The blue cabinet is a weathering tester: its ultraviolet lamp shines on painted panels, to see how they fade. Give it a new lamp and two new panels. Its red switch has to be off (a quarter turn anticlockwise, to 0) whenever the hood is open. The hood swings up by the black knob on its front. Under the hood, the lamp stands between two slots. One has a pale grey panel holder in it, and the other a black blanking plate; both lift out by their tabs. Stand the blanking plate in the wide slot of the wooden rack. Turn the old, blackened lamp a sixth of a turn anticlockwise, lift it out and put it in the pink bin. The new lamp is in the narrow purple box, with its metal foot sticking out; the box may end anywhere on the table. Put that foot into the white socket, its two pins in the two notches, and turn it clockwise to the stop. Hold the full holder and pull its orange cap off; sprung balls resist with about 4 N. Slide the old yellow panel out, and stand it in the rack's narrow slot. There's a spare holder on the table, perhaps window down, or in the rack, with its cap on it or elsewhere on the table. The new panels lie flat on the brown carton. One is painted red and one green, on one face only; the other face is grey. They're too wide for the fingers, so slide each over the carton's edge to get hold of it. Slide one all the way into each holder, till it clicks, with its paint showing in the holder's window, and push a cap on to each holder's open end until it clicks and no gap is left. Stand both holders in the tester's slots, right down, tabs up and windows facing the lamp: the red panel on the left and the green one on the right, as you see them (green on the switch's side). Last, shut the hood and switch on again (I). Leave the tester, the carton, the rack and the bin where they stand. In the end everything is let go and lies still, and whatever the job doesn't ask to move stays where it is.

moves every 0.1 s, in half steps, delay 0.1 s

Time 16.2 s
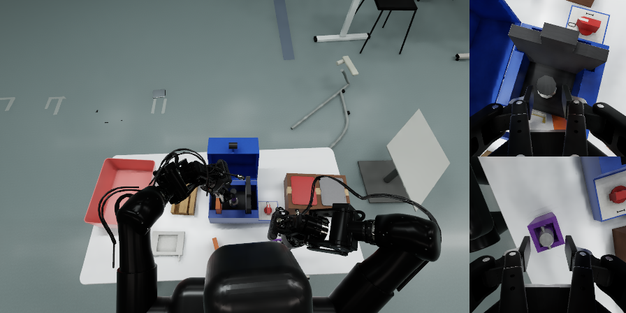C561 R538749299482598507472502404044e595643280 L496751348539591511527500404036e442656295

R498532498498502500500 L518526504e493532511
R498528498 L516524503e489530511
R500516500 L508512505
R500506498 L500506502
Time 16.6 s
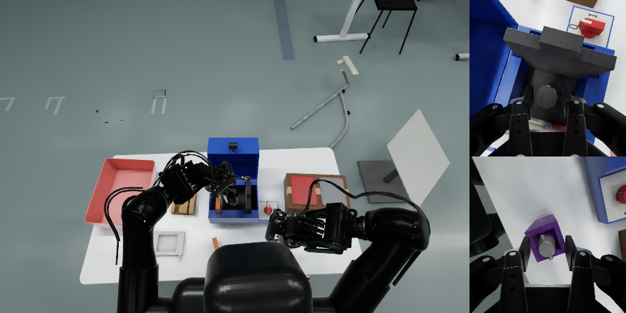C561 R537754299482598506471501404044e593646285 L499756349539591511527500404036e442661297

R500502500500502498460 L500500500502498500463
R500502498500502498460 L500500500502498500463
R500500498502498500470 L500498498500500498473
R500500500502498500481 L500498500498500498473
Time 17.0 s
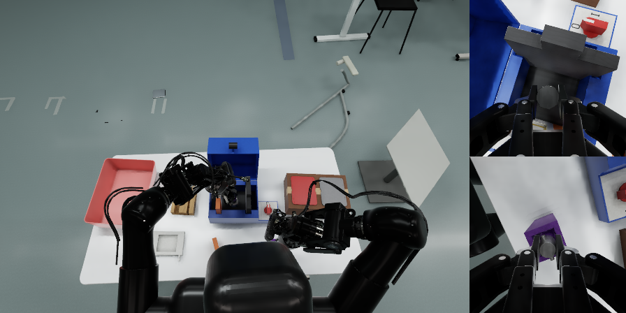C561 R537755299483598507470501405021e592646285 L499756349539591513528501404027e442661297

R500500500500500500481 L500500500498500500473
R500500500500500500480
hold
hold
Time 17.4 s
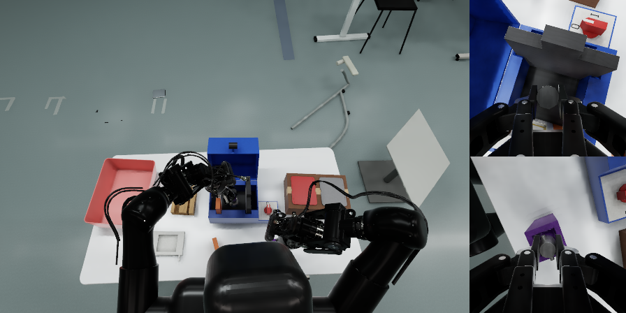C561 R537755299483598507470502405021e592646285 L499756349539591512528501404027e442661297

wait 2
L500500500500490500490
L500500500500480500490
L500498500500472500490
L498498500500466500490
L498498498500464500490e478496496
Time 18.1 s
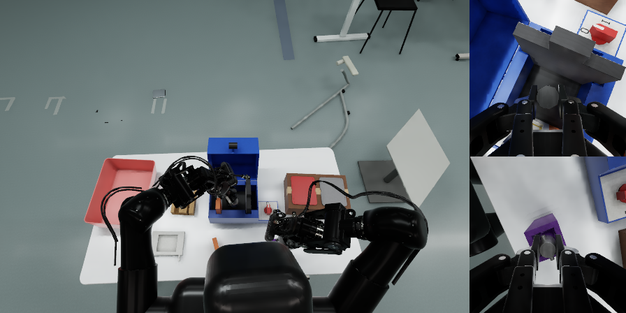C561 R537755299483598507470502405021e592646285 L499756349537591518544500410027e441660297

L498498498500464500490e480500498
L500500498500462498490
L498500500500462500490
L498498500500464500490
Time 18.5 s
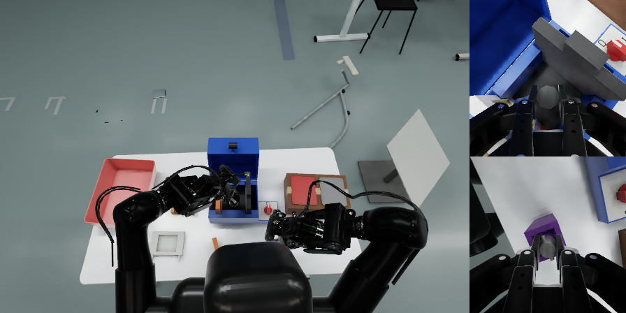C561 R537755299483598507470502405021e592646285 L498756349530591528567500426027e439659296

L500498498500466500490
L502498498500466500490
L502500498502464500490
L502500498502464502490
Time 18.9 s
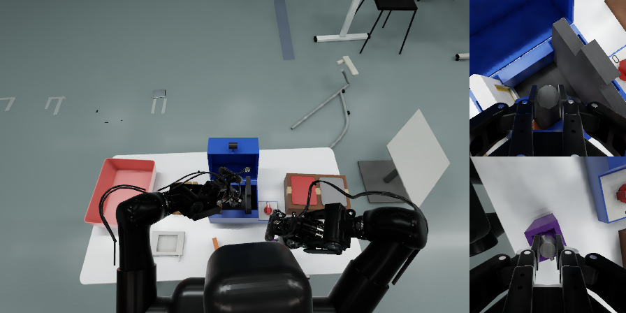C561 R537755299483598507470502405021e592646285 L498756349522591535585500447027e441659296

L500498498500466502490
L500498498500470500490
L502498500500472500490
L502500500500480500490e539484492
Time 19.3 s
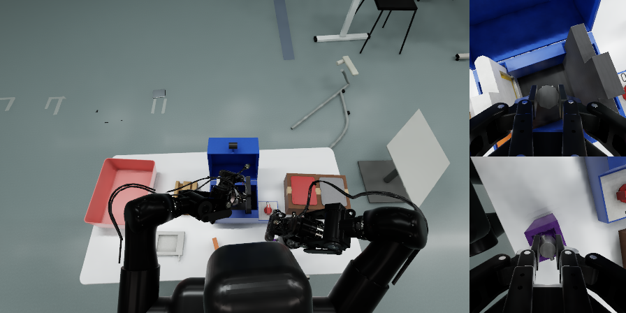C561 R537755299483598507470502404021e592646285 L497756349512591540595500470027e446659297

L502500500500488500490e539478490
hold
hold
hold
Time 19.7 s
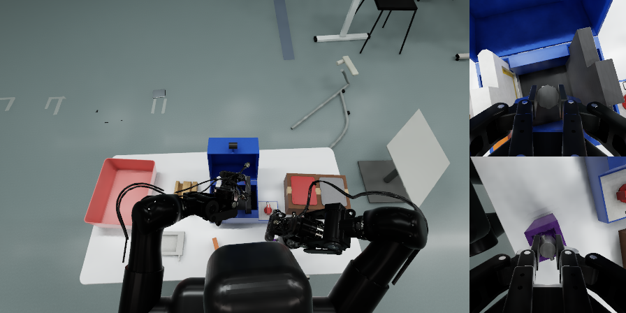C561 R537755299483598507470502404021e592646285 L498756349509591540598500478027e451657295

hold
L500492500
L500486500
L500486500
L500486500e515478487
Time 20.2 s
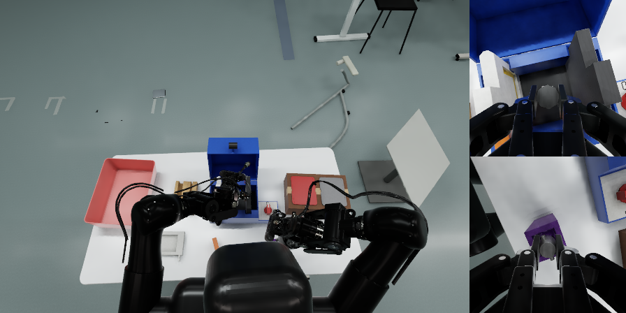C561 R537755299483598507470502405021e592646285 L498755349509591540597501478027e451655295

L500484500e517474486
L502484500
L500492500
hold
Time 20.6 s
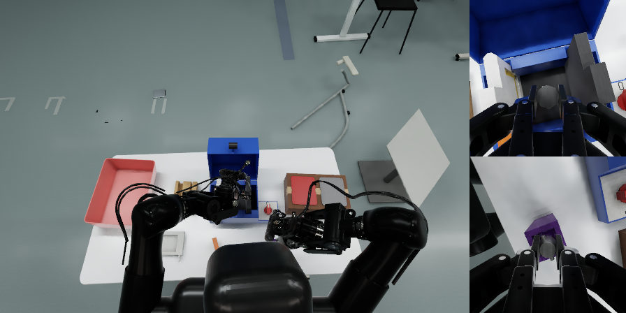C561 R537755299483598507470502405021e592646285 L498752349509591540598500478027e453652293

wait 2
R500482500 L500480500
R500464500500496500490 L500460500
R498448504 L500434502
R497440506 L498418504
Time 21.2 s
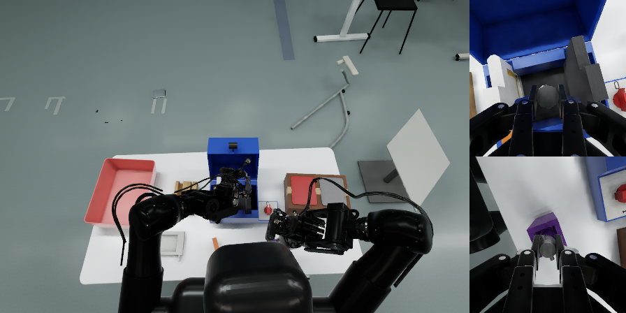C561 R537750298483598506472501404021e594644282 L498747348509591540597500478027e452649291

R497436506 L489412515503490490490e485446464
R497436506 L480414522502480478490e475448464
R497436506 L452422538501468468490
R495436506e498468456 L437430546498458460490
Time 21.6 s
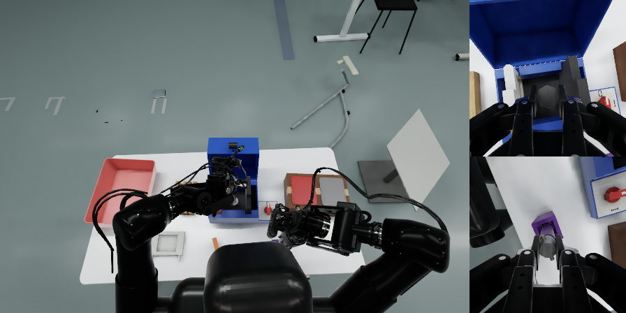C561 R538738298483598506472501404021e597639274 L495731351515590541599489487027e447640285

R495438508e494466455 L415448548496452457490
R499438508 L405458545494452457490e424492479
R487452511493514513490 L391478530492452461490e428496475
R473464513486528525490 L385484523493452467490
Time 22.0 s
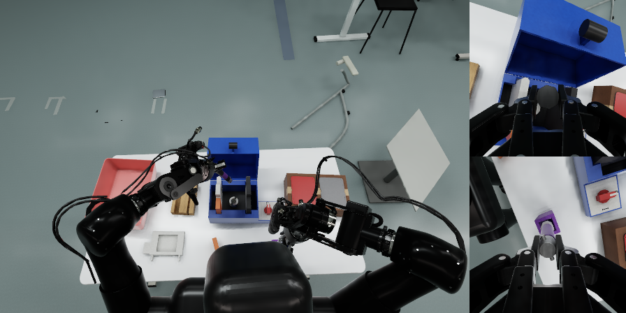C561 R537726299482598505471499404021e597634267 L480721359528585544589460520027e430638282

R466484517477538532490e508506501 L385498509491454469490
R462496519473542534490e503508510 L381506501489456471490
R464504519471544533490 L382516493489458473490
R464506519471544533490 L382520493490456475490
